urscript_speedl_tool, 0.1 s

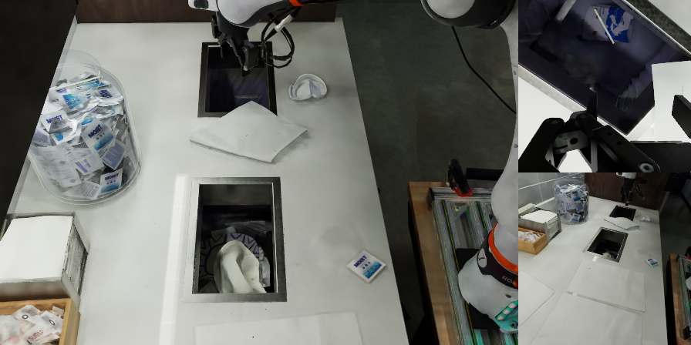R -55 805 991, 0 100 7, 61 6 -79, 74. Camera 901, 0 77 64, 100 0 0

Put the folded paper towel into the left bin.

speedl(in_tool([-0.129, 0.208, 0.053, -0.12, -0.08, -0.32]), a=5)
rq_move(38)
